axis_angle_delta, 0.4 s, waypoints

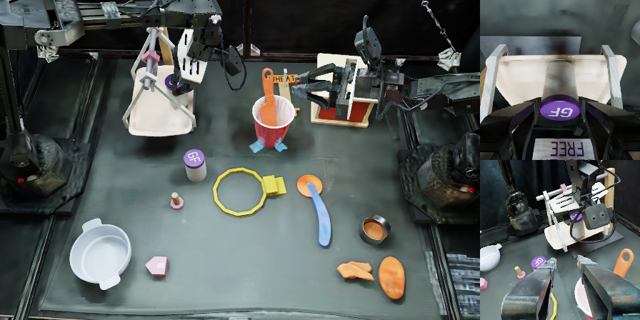R 89 -106 260, 25 96 -14, 94 -28 -20, 22. L 191 162 145, -2 40 -91, -100 -6 0, 48. Camera -427 -3 812, 52 1 -85, 3 -100 0

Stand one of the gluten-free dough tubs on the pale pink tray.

right position: 0.0 0.0 0.0; rotation: -0.23 0.28 -0.93 0.1; gripper: 2.2
left position: 0.1 0.2 -0.5; rotation: 0.41 0.64 -0.66 0.8; gripper: 0.2
